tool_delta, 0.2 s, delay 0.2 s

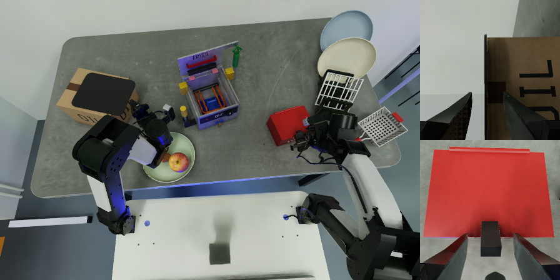R 313 718 314, -16 82 55, 95 -1 30, 44. L -279 671 415, -65 0 76, 0 100 0, 31. Camera 801, -1 92 38, 100 2 0

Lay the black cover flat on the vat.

R504505457497501504501 L499499517500500500499
